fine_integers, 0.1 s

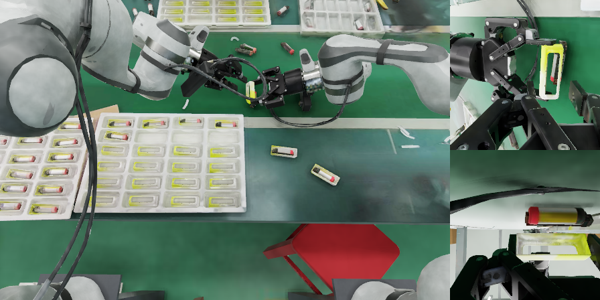R 624 -76 35, -1 92 -40, -100 -1 0, 75. L 627 -32 77, 1 -78 -62, 0 62 -79, 42. Camera 71 1 714, 45 1 -89, 2 -100 0
62434,-7569,3451,-15093,14997,9902,7547,62744,-3240,7687,-108,28212,-13675,4200

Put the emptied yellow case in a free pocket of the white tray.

62730,-5757,5609,-15081,15032,9896,3602,62726,-3233,7673,-101,28227,-13671,4105
